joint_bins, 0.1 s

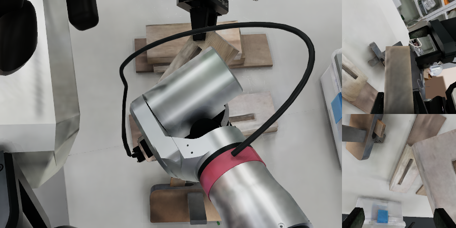R joints -113 -58 90 -135 111 -65 4, 276 -36 233, 23 21 -95, -31 94 13, 85. L joints -77 78 -90 -90 -1 -59 -25, 301 129 228, -18 -93 -33, -50 -20 84, 28. Camera 161 -311 988, 7 37 -93, 98 -19 0

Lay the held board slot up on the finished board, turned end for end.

131 130 124 129 134 131 104 255 138 133 136 120 133 141 111 39
